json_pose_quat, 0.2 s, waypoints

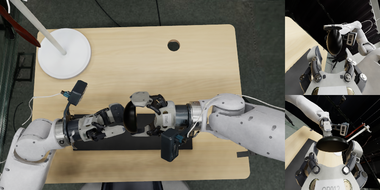R 371 8 277, 0 100 0, 79 0 62, 99. L 363 28 269, 19 -97 14, -61 0 79, 76. Camera 313 -27 873, 19 1 -98, -1 -100 -1
{"right": {"position": [0.371, 0.008, 0.277], "rotation": [0.309, -0.310, -0.637, -0.634], "gripper": 0.099}, "left": {"position": [0.363, 0.028, 0.269], "rotation": [0.691, 0.638, -0.147, 0.308], "gripper": 0.076}}

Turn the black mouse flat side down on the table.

{"right": {"rotation": [0.309, -0.311, -0.637, -0.634], "gripper": 0.092}, "left": {"position": [0.366, 0.015, 0.272], "rotation": [0.688, 0.640, -0.146, 0.309], "gripper": 0.075}}
